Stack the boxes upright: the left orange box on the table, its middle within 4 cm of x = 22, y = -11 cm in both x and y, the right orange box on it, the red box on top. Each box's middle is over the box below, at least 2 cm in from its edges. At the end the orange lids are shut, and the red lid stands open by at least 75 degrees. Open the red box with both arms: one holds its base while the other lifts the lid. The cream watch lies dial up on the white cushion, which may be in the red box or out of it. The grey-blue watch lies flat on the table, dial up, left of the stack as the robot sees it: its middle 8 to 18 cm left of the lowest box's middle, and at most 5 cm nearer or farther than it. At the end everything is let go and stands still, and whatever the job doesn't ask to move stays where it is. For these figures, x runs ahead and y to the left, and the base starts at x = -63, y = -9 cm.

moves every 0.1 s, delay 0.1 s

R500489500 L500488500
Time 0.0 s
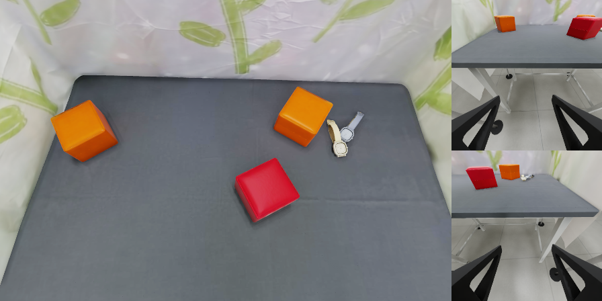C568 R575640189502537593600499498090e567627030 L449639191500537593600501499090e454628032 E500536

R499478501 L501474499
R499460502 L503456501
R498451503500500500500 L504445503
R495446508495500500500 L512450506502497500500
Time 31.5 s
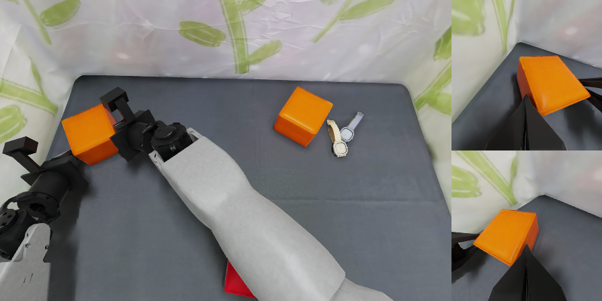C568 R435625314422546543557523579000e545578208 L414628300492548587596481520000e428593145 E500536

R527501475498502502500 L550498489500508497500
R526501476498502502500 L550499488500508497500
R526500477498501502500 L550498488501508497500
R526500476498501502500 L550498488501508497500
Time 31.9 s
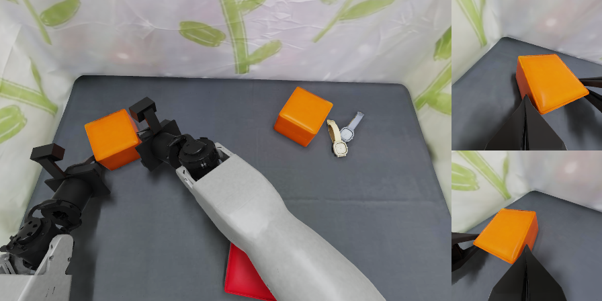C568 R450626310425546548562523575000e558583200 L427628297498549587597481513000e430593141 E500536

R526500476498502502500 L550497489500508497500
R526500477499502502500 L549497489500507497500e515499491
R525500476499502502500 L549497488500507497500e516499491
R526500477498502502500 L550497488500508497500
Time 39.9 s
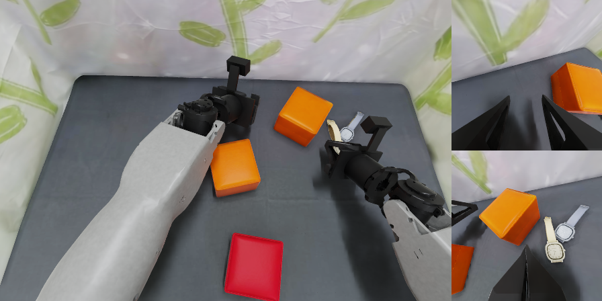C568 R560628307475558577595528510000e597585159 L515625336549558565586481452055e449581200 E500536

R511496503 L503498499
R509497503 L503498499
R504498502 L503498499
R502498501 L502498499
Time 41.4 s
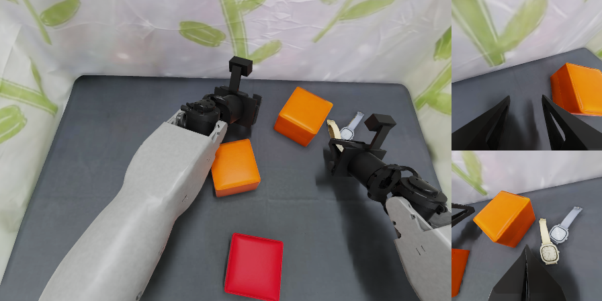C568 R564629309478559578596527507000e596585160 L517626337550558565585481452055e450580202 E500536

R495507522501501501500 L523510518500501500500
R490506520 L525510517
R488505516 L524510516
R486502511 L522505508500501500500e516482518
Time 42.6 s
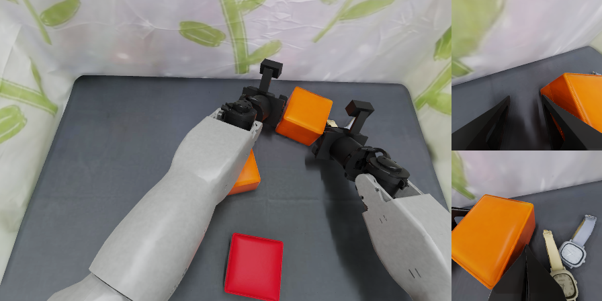C568 R560633319486560579597522500000e588587170 L532632340547558566586485452055e461574209 E500536

R467494499501494505500 L513500485498503497500
R467486499501494506500 L515489490498504497500
R468477499501494506500 L516480490498503497500
R466465498502493506500 L513469488499502496500
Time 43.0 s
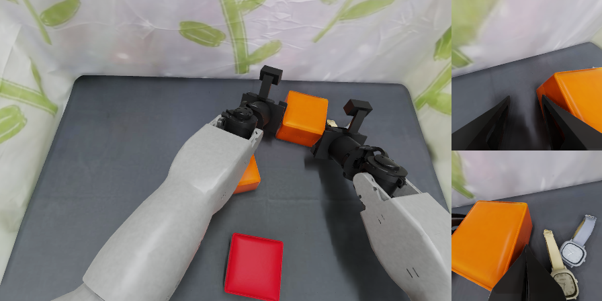C568 R560632319487561578598521500000e588587170 L531632337546560566587486453054e457577206 E500536

R465458497502492506500 L511462486500500495500
R460456493502489507500 L504462481499498495500
R456458490502486507500 L499464477499496496500e487512478
R457467489502487506500 L501472477499496496500e489510481
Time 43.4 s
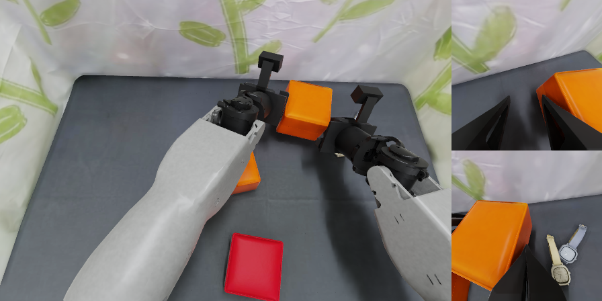C568 R557620318484561578598521504000e590586170 L528619335542560568590486458054e454580202 E500536

R460473490501488507500 L504479480499498496500
R463484492501490507500 L510489485499501496500
R466489494501492507500 L514495489499503496500
R468492495501493507500 L515498491499503496500
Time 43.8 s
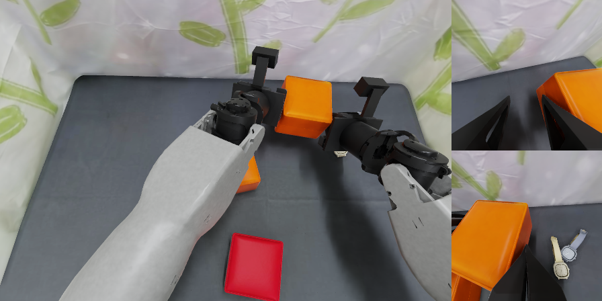C568 R554614316479561577597521510000e593585169 L524613331538559571592486463054e451583197 E500536

R467492495501493507500 L515498491498503496500
R467492495501493507500 L515497492499503496500
R467492495501493507500 L515497492499503496500
R468492495501493507500 L515497492499503496500
R467492495501493507500 L516497492499503496500
R461487491501491507500 L508492486499501496500
R455482487501489507500 L500487481499499496500
R449478483501487507500 L494485475498497496500
R447478481500486507500 L491485473498496496500
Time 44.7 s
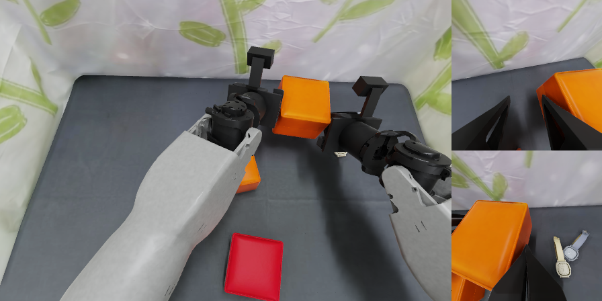C568 R551611315477561576597520513000e594585169 L521610328535559573593486467054e449584193 E500536

R445480479500485507500e513493500 L490487471499496497500e488509474
R444482477500485507500e515491501 L489490471499496496500e486508474
R444486476500485507500 L488494471499496496500
R444487476500485508500 L488495471499496496500
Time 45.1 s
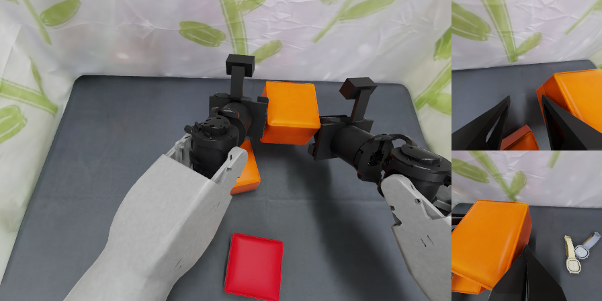C568 R543607309470561573595520523000e599583169 L511606320527559576596486476054e445588183 E500536

R443490475500485508500 L488498471499496497500
R443490473499485507500e509494501 L488499471499496496500
R443489472499485507500e510493503 L488500470499496496500e487504472
R444489472499485507500 L488499471499496496500e486503473
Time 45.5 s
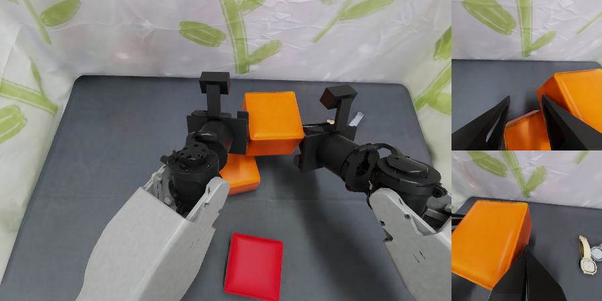C568 R533606303463561570593520532000e601581168 L500605311519559579598486487054e443591172 E500536

R444487473499485508500 L489498472499497496500
R443488472499485508500 L487497473499496496500
R444491471499485508500e505495505 L489500473499496496500
R447494471499486508500e506494505 L493503476500497496500
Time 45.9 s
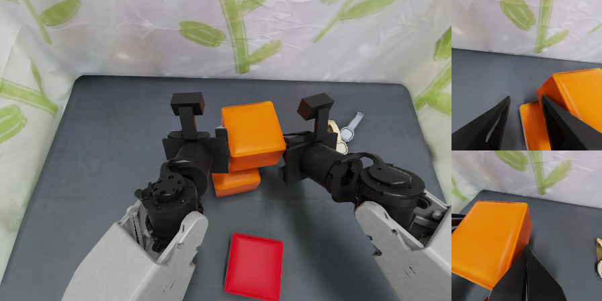C568 R523606298456561565589520541000e604580169 L490605302511559580599486497054e438593162 E500536

R455494474498488508500 L500504481500499496500e489499484
R461496480498490508500 L507507487499502496500e490498492
R464500482499491508500 L510510492499503497500
R466503483499492508500 L512511493499503497500
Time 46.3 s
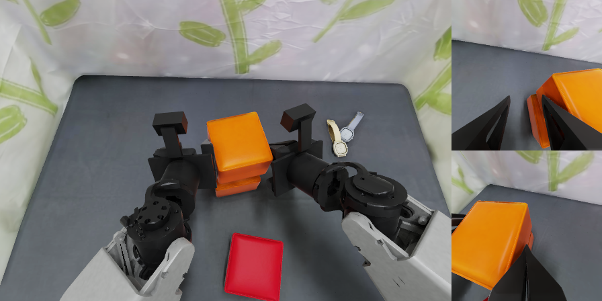C568 R518608294452562563586519547000e606578171 L484607296507558581599486502054e435593155 E500536

R468501483498493508500e502497503 L514508494500503496500
R469499484498493508500e503496504 L516507494500504496500
R470498484498492507500 L516506495500504496500
R470497485498492508500 L515505496499504496500
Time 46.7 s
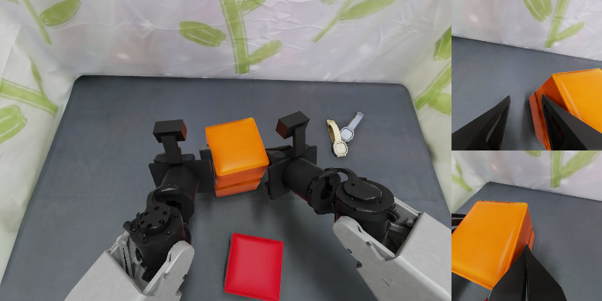C568 R518612294452562562586519547000e607577172 L484611296506558581599486502054e434593154 E500536

R469497485498493508500 L515506495499504497500
R469498484498493508500 L516506495499504496500
R470496485499493508500 L516504495500503496500
R469494485499493508500 L516501495499503496500
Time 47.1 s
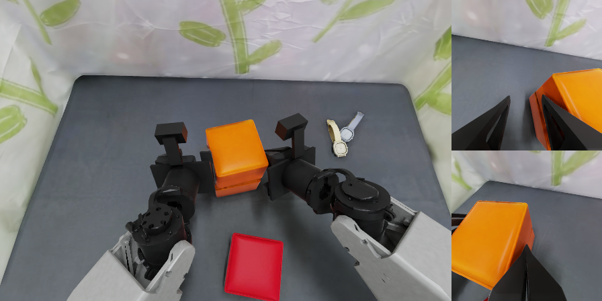C568 R517614294451562562586520547000e607577172 L484613296507558581599485502054e434593154 E500536

R469493484498493507500 L516499495499504497500
R469493484498493507500 L516499495499504497500
R469493483498493507500 L516500495499504496500
R469493483498493507500 L516500494499504496500
R469493484498493507500 L516500494499504497500
R469493484498493507500 L516500494499504497500
R483496489498493507500 L505502496499504496500
R497498494498493507500 L495504497499504496500
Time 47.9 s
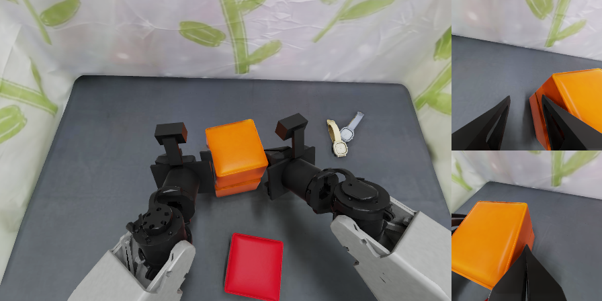C568 R517614294450561562585521548000e608577172 L484613296507558581599485502054e433593154 E500536

R497498494498494506500 L497503497499503497500
R507497497499498503500 L489501494
R517497501 L481499493
R519497491504496497514 L485502484499503499500
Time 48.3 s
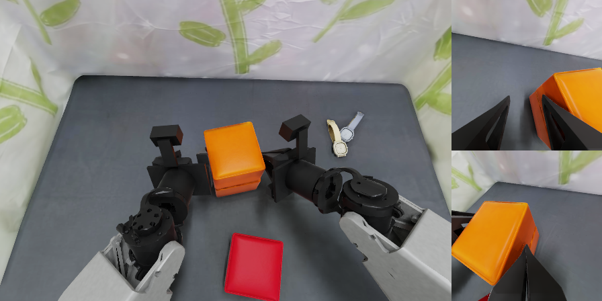C568 R517614292443559557580528553000e611575172 L483614295512558581598482498055e430593152 E500536

R525497483509495491506 L488506478499505499500
R525498473512493489505 L494509471499507499494
R523501467512492488500 L494510468500508499494
R521504465511491488505 L495509467500508499491
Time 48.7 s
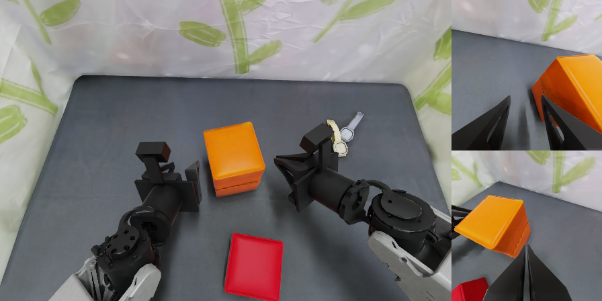C568 R526611288444555562579511561004e621568168 L480615287519557580597479491051e422591146 E500536

R521503466512491488505 L494510466499508499494
R518503465512492487505 L495509467499508498492
R515506462512492487500e522475477 L496509467500508498495
R510508461512491488505e518477477 L497509466500508499492e477487476
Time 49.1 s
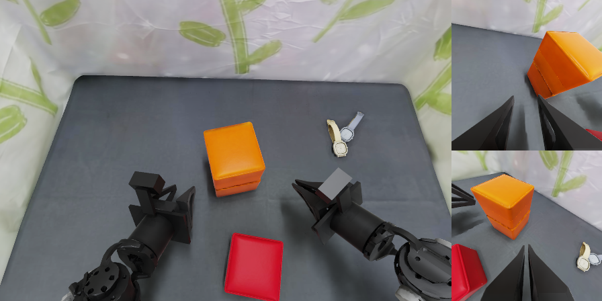C568 R534611276446553566571485569007e633557160 L480618275530555578595476480039e412588137 E500536

R508511460511492489500 L498510466499509499494e479487477
R507510460511492489500 L499509466499508498492
R507508461511492488500 L498508468500508499495
R508509461512492488505 L499508468500508499492
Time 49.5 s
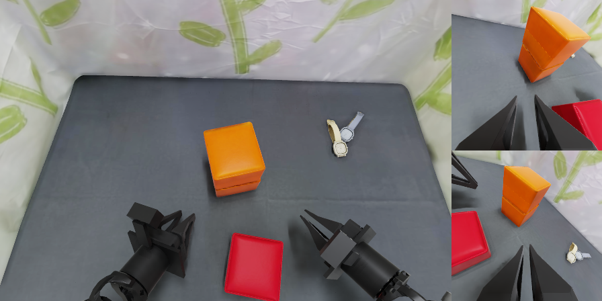C568 R538615262447548570559461571011e640550153 L481621263542554573591472469028e404584129 E500536

R506509461512492489505 L501509467500509499494
R504511461511492488505 L503509467500509499492
R501511461511492488500 L503508467500508499495
R497511463512491488500 L503507468500508498492
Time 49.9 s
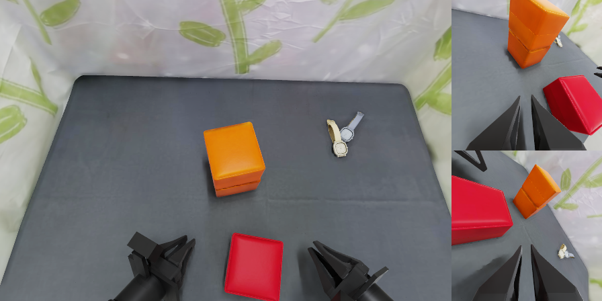C568 R540618248447543573542439566016e644543149 L483624251552552568586470458017e397579124 E500536

R495512464511492489500 L505507469500508498495
R496509477506495494500e498500489 L501506480499505500500
R497509482505496494505e497502490 L500505483499504500500
R495508482506496494505 L502503483500505499500
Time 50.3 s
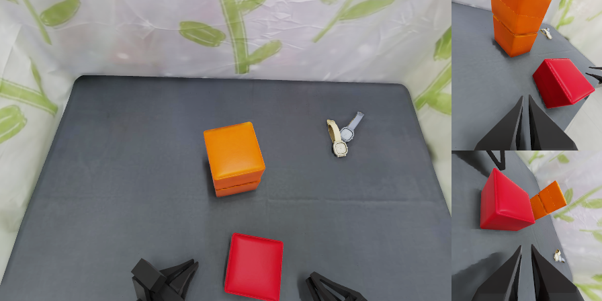C568 R539622236445539574527425560018e645541145 L486627241559550563581468450010e392575120 E500536

R492507482506496494500 L502503483500505499500
R494506485504497496500 L501504485499503500500e498494492
R496505487504498497500 L500503489500502500490e499495493
R497504489503498497500 L501502489500502500490
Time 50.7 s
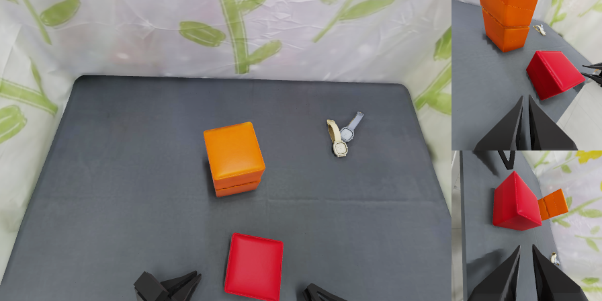C568 R538624231444536574519418554021e644542143 L488628236563549560577467446005e390574119 E500536

R496504490502498497500 L500501492
R496504491502498498500 L500501494500502500500
R497503492502499498500 L500501491
R497504490502499498500 L499502492500502500500
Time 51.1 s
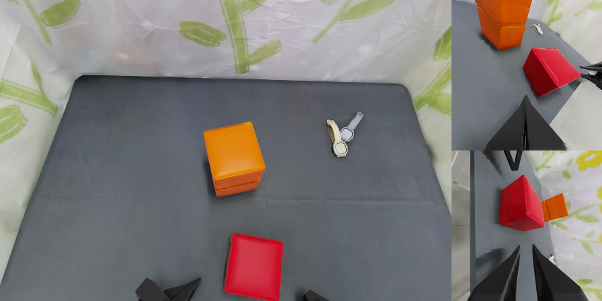C568 R537626229443535575514415550021e643543142 L489628234565548559576467444000e390573118 E500536

R497503490502498498500 L499502493
R498502493 L499501494
R499500497 L499500496
L498500497
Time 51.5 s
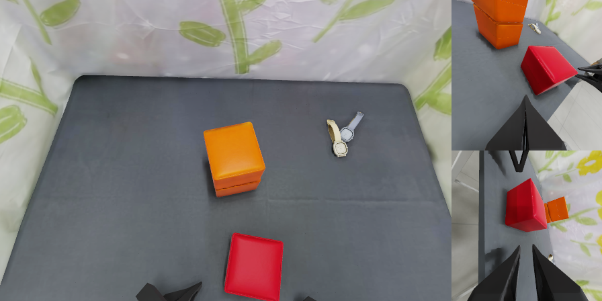C568 R536627226443534575512413549021e643543141 L489628232566548558575467443000e389573117 E500536

L498500498
L498500498
hold
hold
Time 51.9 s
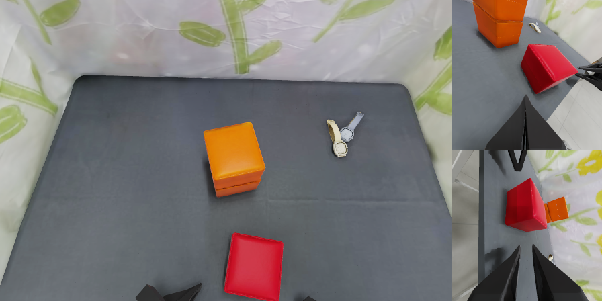C568 R536627226443534575512413549021e643544141 L489629232566548558575467443000e389573117 E500536

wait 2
R494503507 L507502507500501500500
R489507514500501500500 L515506514
R483509520 L523506521500501500500
R481505524 L525505525
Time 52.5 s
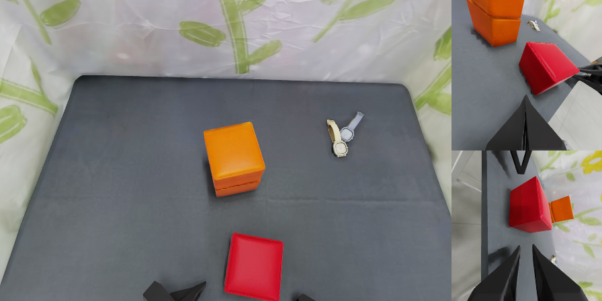C568 R534630228443536574511414550021e641547141 L492631233566548557574467442000e391574119 E500536

R481502518 L525500516
R482499512501501500500 L523498508501501499500
R482498507 L521498501
R482498505 L520497498
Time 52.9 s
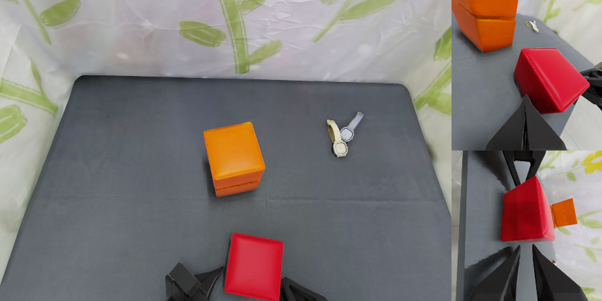C568 R527631234445535576512413548021e635555142 L500632239567548557574467441000e398580124 E500536

R488498502 L513497499
R491498500 L512496497
R491498498 L512497493498502497500
R492498498 L512496493498502497500
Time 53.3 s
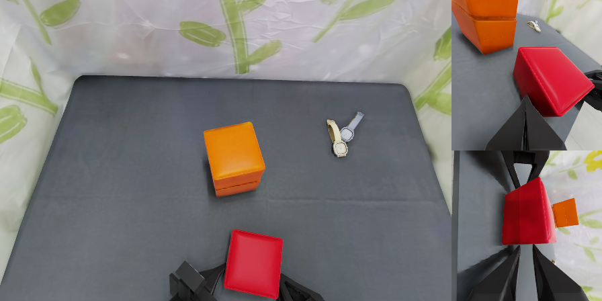C568 R526632235446535577512413547022e633557143 L501633240564549559576471442000e400581125 E500536

R492497499498498500510 L512496493498502497500
R492496500498497499510 L512496494498502497500
R492494502499497500514 L512496494498502498500
R493491503500497500509 L512496494498502498500
R492488504501498501514 L512496493498502497500
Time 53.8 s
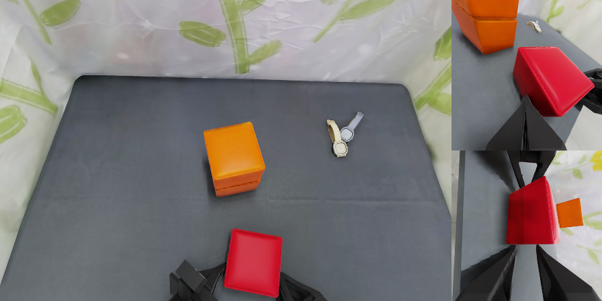C568 R526633235447538575508414550037e634556143 L501633241564549559576471442000e400581125 E500536

R492486504501498501510 L511497493498503497500
R492486504501498501514 L511497493498503497500
R492486504501498502510 L511497493498502498500
R492486504501498502514 L511497492498502498500
